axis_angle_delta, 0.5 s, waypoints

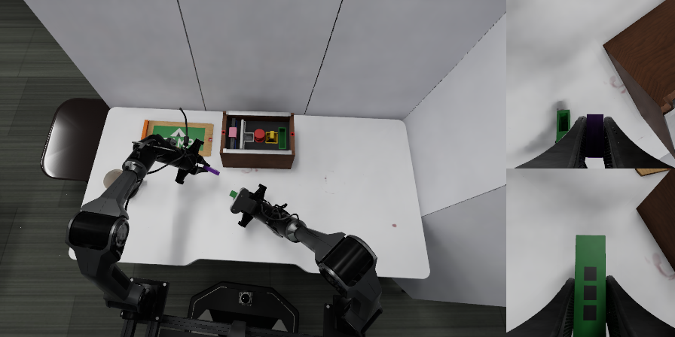R 318 39 62, 47 55 -69, 87 -42 26, 20. L 394 162 140, 15 -50 -85, 84 -40 38, 12. Camera 52 -18 996, 37 3 -93, 7 -100 0

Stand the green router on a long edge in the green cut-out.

right position: 1.0 1.1 4.5; rotation: 0.75 -0.66 0.09 10.1; gripper: 0.0
left position: -1.3 -0.4 -0.6; rotation: -0.32 0.80 -0.50 5.4; gripper: 0.0
